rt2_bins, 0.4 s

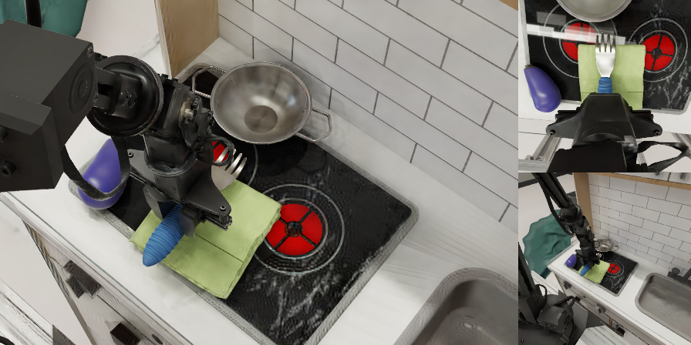R 221 84 46, 2 0 -100, 13 -99 0, 22. Camera 23 -169 653, 38 32 -86, 64 -76 0

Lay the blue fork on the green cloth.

0 128 128 118 128 128 127 255
